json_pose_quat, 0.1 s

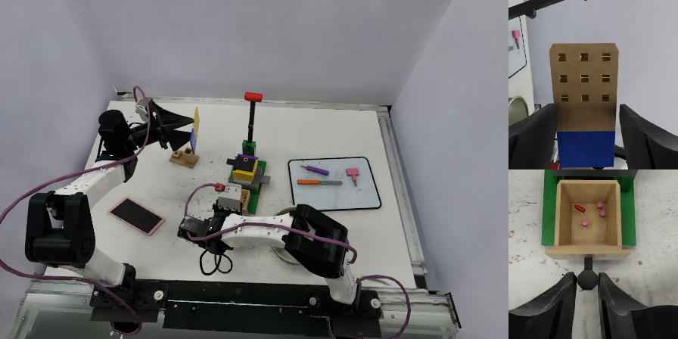R 231 20 69, 83 -16 -53, -17 -98 3, 17. L 385 139 293, 53 -85 -1, 2 0 100, 55. Camera -152 -48 935, 54 1 -84, 3 -100 1
{"right": {"position": [0.231, 0.020, 0.069], "rotation": [0.054, 0.871, -0.071, 0.483], "gripper": 0.017}, "left": {"position": [0.385, 0.139, 0.293], "rotation": [0.679, 0.681, 0.202, 0.185], "gripper": 0.055}}

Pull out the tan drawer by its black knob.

{"right": {"position": [0.220, 0.009, 0.145], "rotation": [0.045, 0.871, -0.061, 0.485], "gripper": 0.000}, "left": {"gripper": 0.014}}
